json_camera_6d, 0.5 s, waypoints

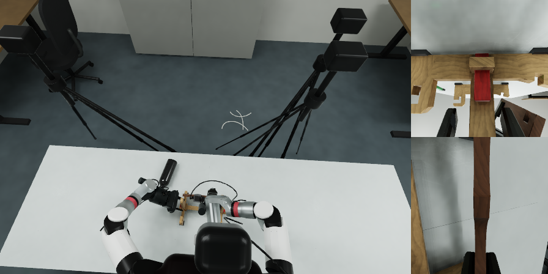R 35 358 1310, -18 3 98, 10 -99 5, 10. L -140 392 1281, 57 47 68, 11 -86 50, 44. Camera 1395, 1 -50 -87
{"right": {"position": [0.035, 0.358, 1.310], "rotation": [-0.979, -0.106, -0.172, 0.099, -0.994, 0.048], "gripper": 0.010}, "left": {"position": [-0.140, 0.392, 1.281], "rotation": [-0.817, 0.209, 0.537, 0.109, -0.859, 0.501], "gripper": 0.044}}

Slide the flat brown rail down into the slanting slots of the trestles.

{"right": {"position": [0.035, 0.358, 1.310], "rotation": [-0.979, -0.107, -0.171, 0.100, -0.994, 0.048], "gripper": 0.000}, "left": {"position": [-0.140, 0.391, 1.282], "rotation": [-0.817, 0.206, 0.538, 0.108, -0.862, 0.495], "gripper": 0.000}}
